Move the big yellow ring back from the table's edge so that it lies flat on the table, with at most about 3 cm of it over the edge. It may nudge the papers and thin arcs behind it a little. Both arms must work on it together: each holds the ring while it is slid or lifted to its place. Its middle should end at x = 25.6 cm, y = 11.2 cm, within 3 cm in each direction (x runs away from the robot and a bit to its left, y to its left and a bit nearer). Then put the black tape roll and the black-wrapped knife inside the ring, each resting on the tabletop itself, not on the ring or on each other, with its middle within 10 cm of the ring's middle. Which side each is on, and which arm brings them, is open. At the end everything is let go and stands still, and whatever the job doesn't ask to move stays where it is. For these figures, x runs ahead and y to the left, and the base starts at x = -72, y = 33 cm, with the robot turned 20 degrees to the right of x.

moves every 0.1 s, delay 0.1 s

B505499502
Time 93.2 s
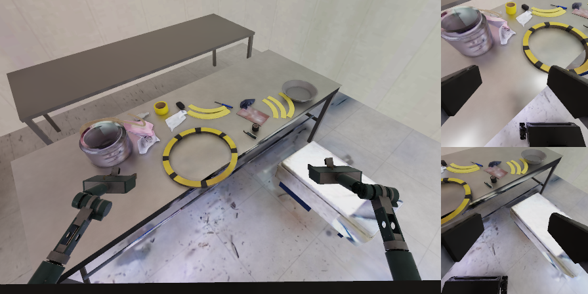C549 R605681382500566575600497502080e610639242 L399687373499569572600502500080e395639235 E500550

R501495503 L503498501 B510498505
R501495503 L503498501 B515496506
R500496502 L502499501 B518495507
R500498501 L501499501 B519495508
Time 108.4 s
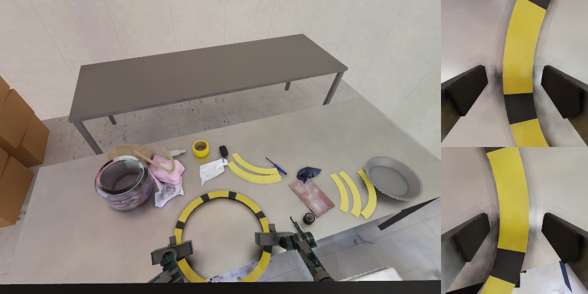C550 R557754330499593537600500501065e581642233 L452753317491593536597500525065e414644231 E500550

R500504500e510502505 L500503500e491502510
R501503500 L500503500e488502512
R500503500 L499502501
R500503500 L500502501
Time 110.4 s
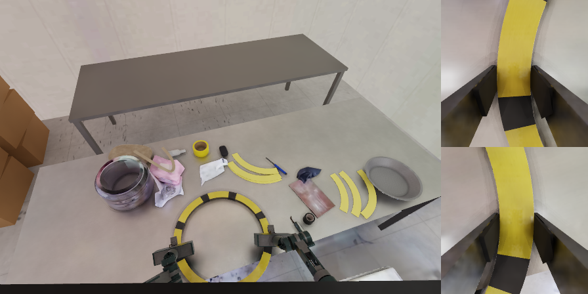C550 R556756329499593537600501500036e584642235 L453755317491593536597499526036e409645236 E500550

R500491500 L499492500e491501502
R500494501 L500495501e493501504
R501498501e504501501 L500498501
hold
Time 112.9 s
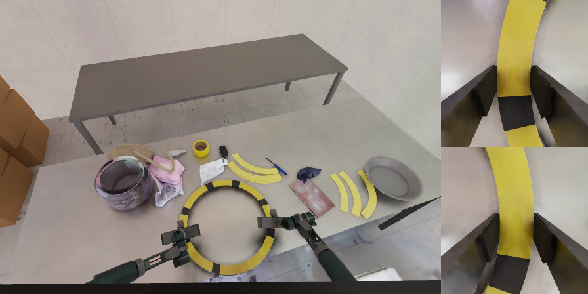C550 R561754346499593536600501500036e587642250 L459753334491593536597500526036e412643256 E500550

R502499506 L501499507
R502499505 L501499505
R502500504 L501499505
R501500505 L501500504
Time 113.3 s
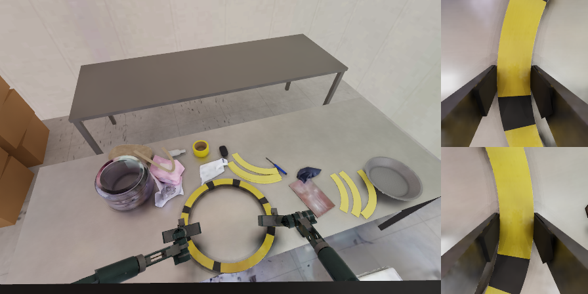C550 R562754348499593536600501500036e587642252 L459753336491593536597499526036e412642259 E500550

R501500504 L501500504
R501499504 L501499504
R501499503 L500499503
R501500503 L500501503
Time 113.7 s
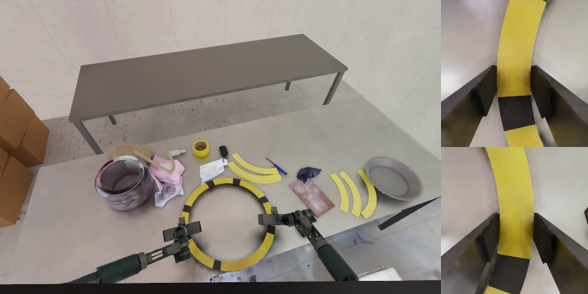C550 R562754349499593536600501500036e587641253 L460753337491593536597499526036e412641260 E500550

R501502502 L501502502
R501503502 L501502502
R501502503 L500502503
R501502503 L500502503
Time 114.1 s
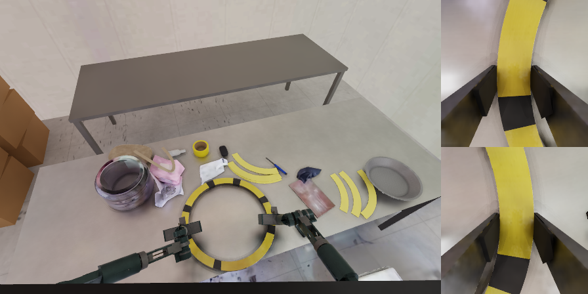C550 R563755350499593536600501500036e587641254 L460754338491593536597499526036e413641261 E500550

R501502503 L500502503
R501502502 L501502502
hold
Le498499505
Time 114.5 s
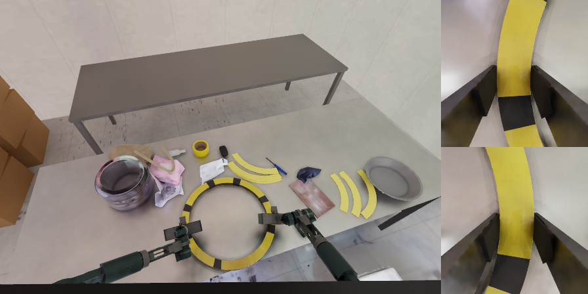C550 R563756351499593536600501500036e587641256 L460755338491593536597499526036e414641263 E500550

Le497499504
L499499502
hold
hold
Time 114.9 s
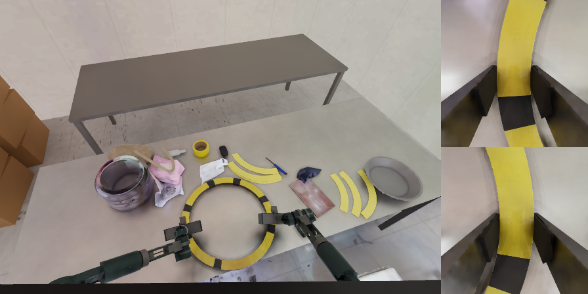C550 R563756351499593536600501500036e587641256 L460755338491593536597499526036e414640264 E500550

R500500501500499500519 L500500500500500500519
R500499501500499500519 L499500500500500500519
R501499501500501500513 L499500501500500500513
hold
hold
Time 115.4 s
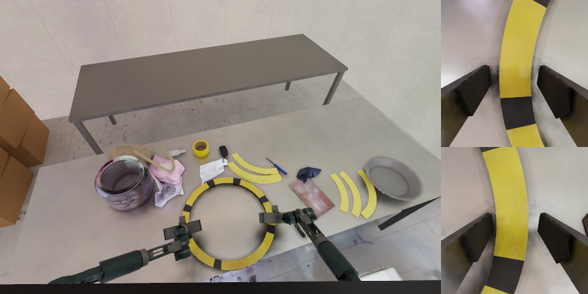C550 R564755352500593537600500501055e588641256 L460754339491593536597500526055e413640264 E500550

hold
R500490500 L500490500
R500480500 L500480500
R506468500501505500512 L496468496500500500512
R512460499501510499512 L490459492500500500512
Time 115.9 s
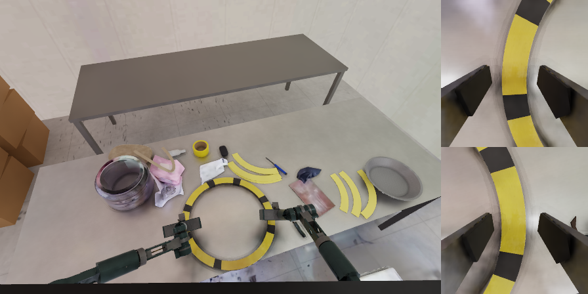C550 R564748353500593537600500499059e588642253 L459748340490593536597500526059e409641261 E500550

R527460499501514500513 L477461483500500500513
R539463498501517500509 L467465476500500500509
R545468497501518499500 L463470473e465504460
R542471498502517500500 L466472475e470501461
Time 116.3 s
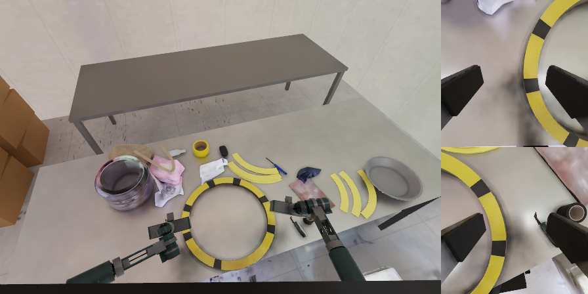C550 R577732352509592537597500478076e588643245 L449731333490593536597500526076e396644251 E500550

R524485499501509500500 L480486484
R507497500 L494498495
hold
hold
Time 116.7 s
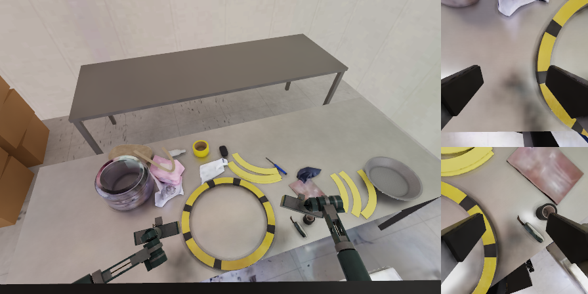C550 R586727352514592537594499466076e589643242 L442726327489593536596501526076e389644242 E500550

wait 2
R515513500500503500500e505501503
R549540498500509500500e516502508
R577557494501515499500e524502513
R567545492501513499500e520501511
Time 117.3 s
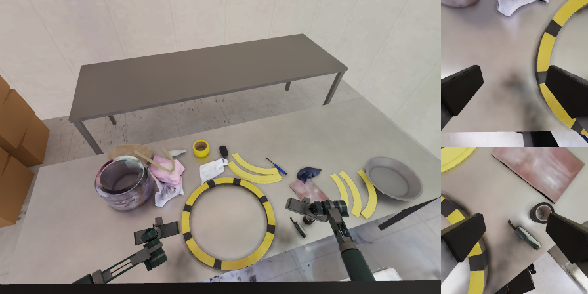C550 R598738351516592536591500458076e591643244 L442726327489593536596501526076e389644242 E500550

R531518495500506500500e509500505
R507503499
hold
hold
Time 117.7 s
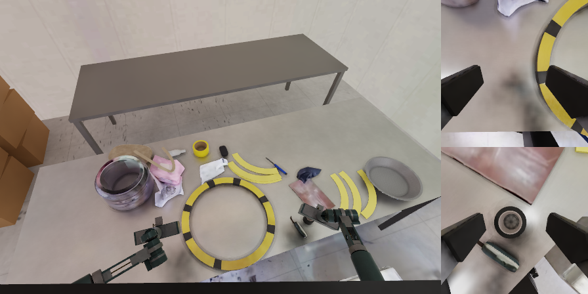C550 R611746349520592535587500450076e596644246 L442726327489593536596501526076e389644242 E500550

hold
R499503502
R499506503
R498505503
R499505502
R500506501
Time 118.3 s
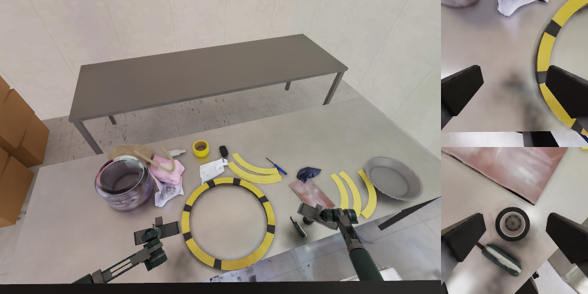C550 R611748350520592535587500450076e596644248 L442726327489593536596501526076e389644242 E500550

R500506500
R500505500
R500504500
R500504500
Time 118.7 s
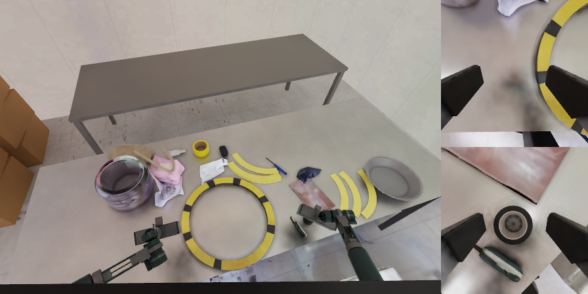C550 R611750350520592535587500450076e596643249 L442726327489593536596501526076e389644242 E500550

R500504500
R500503500
R500503500
R500504500
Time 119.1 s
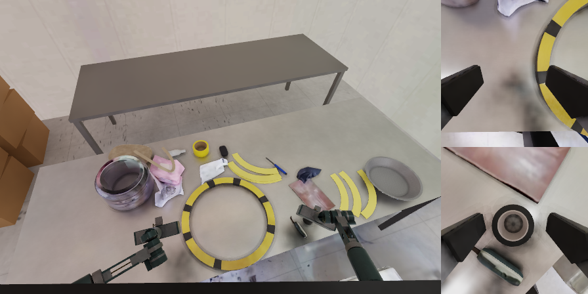C550 R611752350520592535587500451076e596643250 L442726327489593536596501526076e389644242 E500550

R500504500
R500503500
R500503500
R500504500
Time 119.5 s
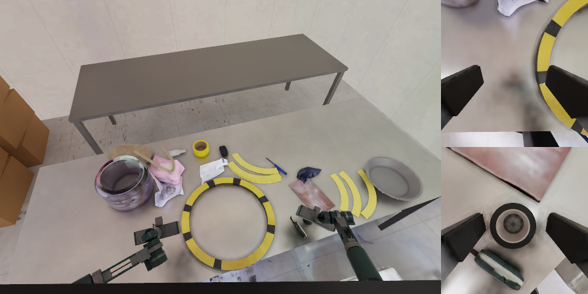C550 R611753350520592535587500451076e596643251 L442726327489593536596501526076e389644242 E500550

R500504500
R499503500
hold
hold
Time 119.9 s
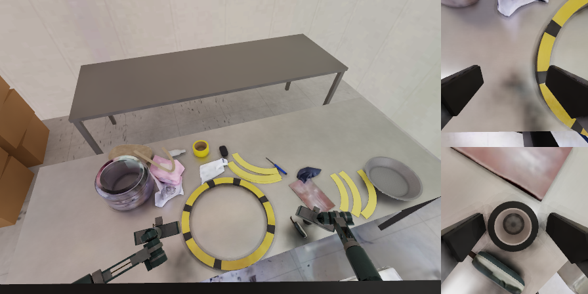C550 R611755350520592535587500451076e596643252 L442726327489593536596501526076e389644242 E500550

hold
hold
R500501500499499500460
R500500500500499500460
R501500500500500500460
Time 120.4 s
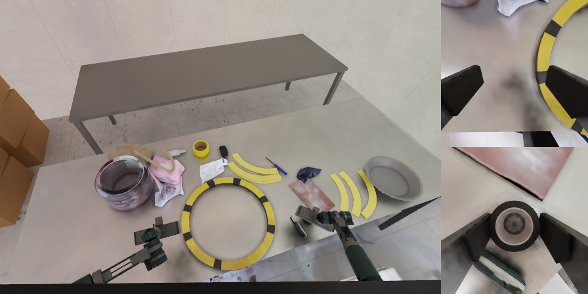C550 R610755350520592535587500451051e596643252 L442726327489593536596501526076e389644242 E500550

R500500499500500500460
R500500500500500500460
R500500500500500500460
R500490501
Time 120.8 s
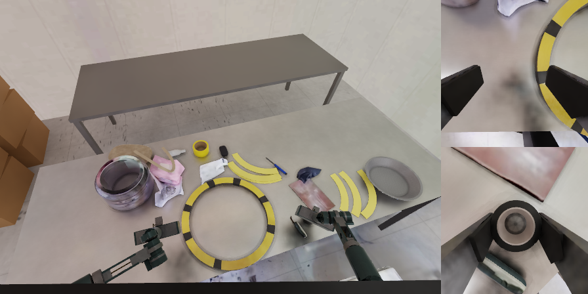C550 R610755351520592535587500451047e596643251 L442726327489593536596501526076e389644242 E500550

R500480500
R494467500500495500490
R488459497500490500490
R473460496501485500490
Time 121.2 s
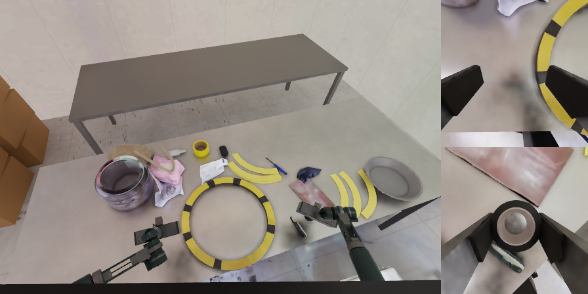C550 R609746351518592535588500453047e596644247 L442726327489593536596501526076e389644242 E500550

R461464493500482499490
R458468492500482499490
R458471494500484500490
R459473493500484500490
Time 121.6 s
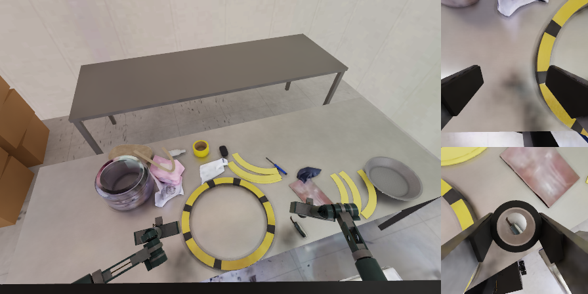C550 R593729349509592539598500479047e599644237 L442726327489593536596501526076e389644242 E500550

R459473494501484500490
R477485496500491500490
R494496499
hold
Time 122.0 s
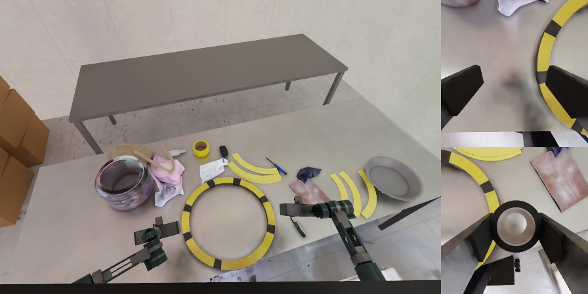C550 R580720347502592540600500496047e600644235 L442726327489593536596501526076e389644242 E500550

hold
hold
R495503500500499501490e499500501
R482511501500495501490e495500505
R465522501499491501490e489500511
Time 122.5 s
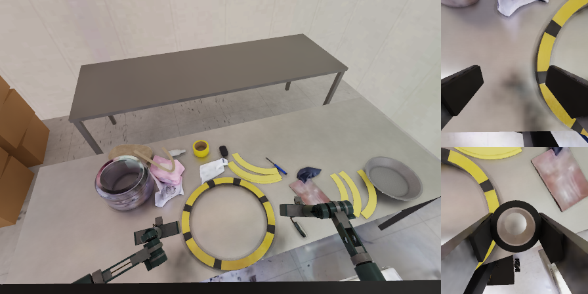C550 R579722346501592540600500497047e599644236 L442726327489593536596501526076e389644242 E500550

R447529500498487502490e483499516
R433532498498484502490e478498520
R424533494499481502490e476497522
R420531490499479501490e475495523
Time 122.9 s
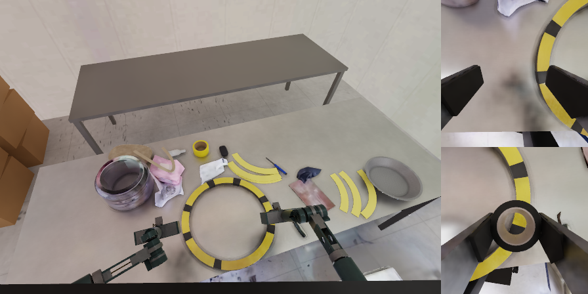C550 R560733345493593537599502514047e594643240 L442726327489593536596501526076e389644242 E500550

R421528485500478500490e475494524
R425523484501478500490e476493522
R435518482502480500490e478492520
R448513483502483500490e482493516
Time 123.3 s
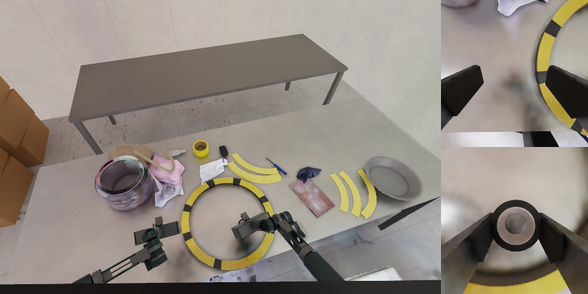C550 R524746338479592533587502548047e583641251 L442726327489593536596501526076e389644242 E500550

R463510486502487499490e486494512
R478505492501492499490e491496508
R491501497500497500490e497498503
hold
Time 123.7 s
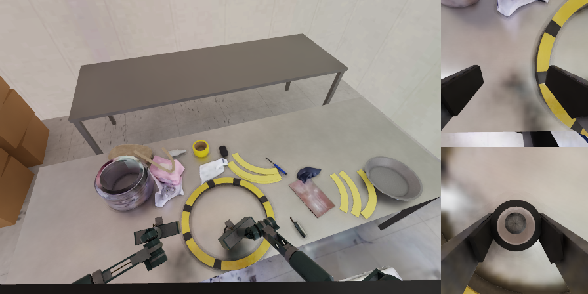C550 R511750333475592531578500562047e578639255 L442726327489593536596501526076e389644242 E500550

hold
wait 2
R500502500
R500503500
R500503500
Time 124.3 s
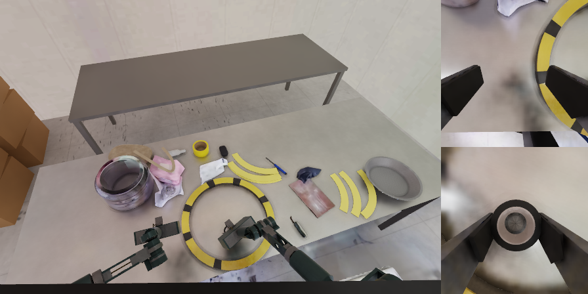C550 R511750333475592531578500562047e578639256 L442726327489593536596501526076e389644242 E500550

R500503500
R500503500
R499503500
R499503500e504499508
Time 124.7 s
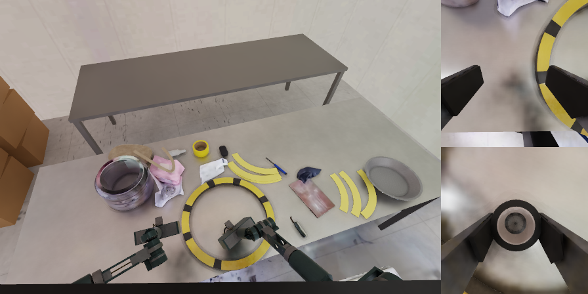C550 R510752333475592531578500562047e577638257 L442726327489593536596501526076e389644242 E500550

R500504500e505499509
R501504501
R500503501
R499503500
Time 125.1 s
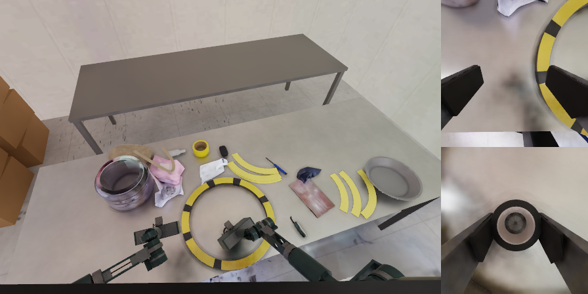C550 R510753333475592531578501562047e578638259 L442726327489593536596501526076e389644242 E500550

hold
hold
hold
hold
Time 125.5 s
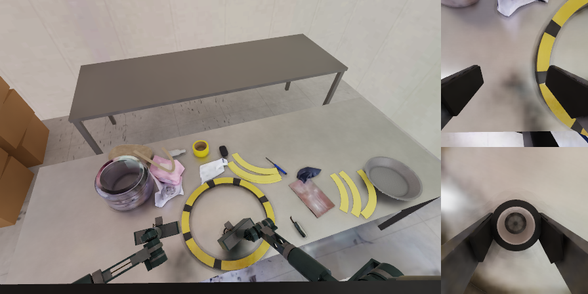C550 R510754333475592531578501562047e578637260 L442726327489593536596501526076e389644242 E500550

R500500500500500500519
R500500501500500500519
R500500501500500500513
hold
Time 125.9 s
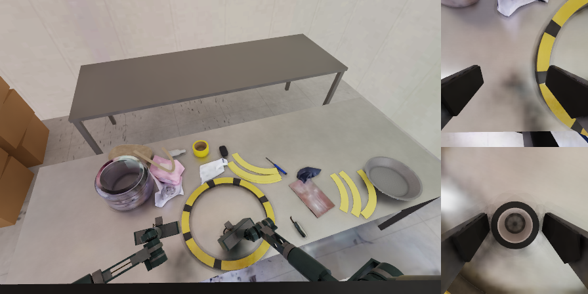C550 R510754333475592531578501562066e578638259 L442726327489593536596501526076e389644242 E500550

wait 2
R500490500
R500480500
R506467501500505500500
R513459499499510499500
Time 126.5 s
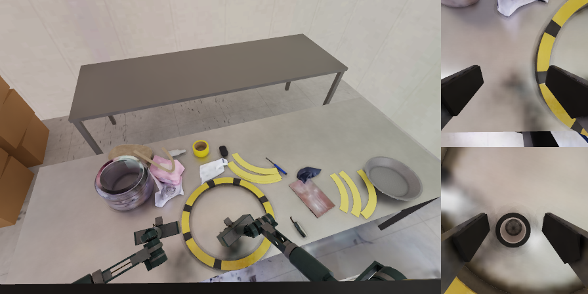C550 R510746335475591532579501561066e580639256 L442726327489593536596501526076e389644242 E500550

R527460501499512499500
R540464502499513499500e526507480
R545469502499508499500e534506486
R543471502
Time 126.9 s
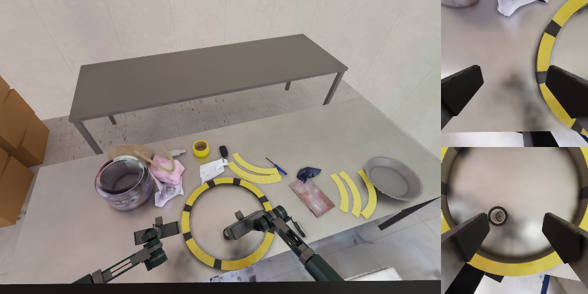C550 R523730335482593533588500547066e588642247 L442726327489593536596501526076e389644242 E500550

R525485501
R508497501
hold
hold
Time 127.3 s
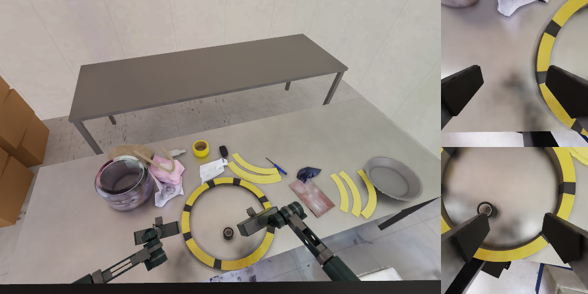C550 R532725336483593533589500546066e597643244 L442726327489593536596501526076e389644242 E500550

hold
R503504499e503500500
R514513497499498500500e512500500
R529524495497496500500e522500500
R544532494497497501500e532499501
R557535496498498501500e540497501
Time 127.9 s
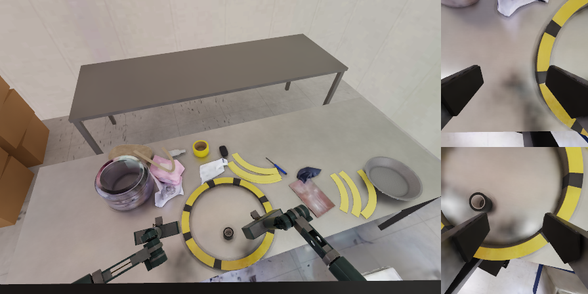C550 R536730334481593531587502549066e600643245 L442726327489593536596501526076e389644242 E500550

R570534499e544495502
R579530502e545492502
R584524506500501499500e543490502
R583517509501503498500e539489502
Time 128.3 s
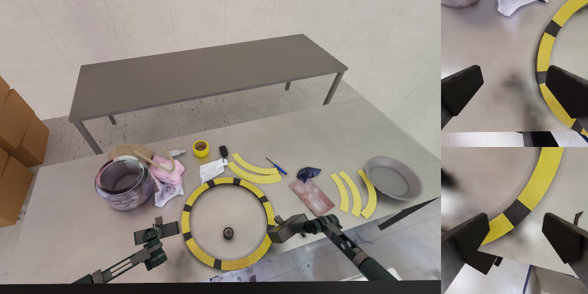C550 R567745335478593529586504551066e620640245 L442726327489593536596501526076e389644242 E500550

R575510510502504497500e534489502
R560505509503503498500e526490501
R537502506502502499500e516494501
R515501502e506497501
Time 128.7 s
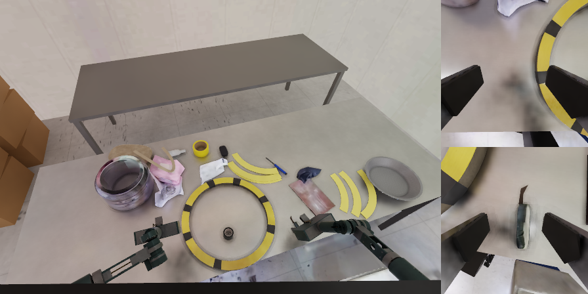C550 R595749339482593533588501547066e632636246 L442726327489593536596501526076e389644242 E500550

R504500501
hold
hold
hold
R499503500500502500492
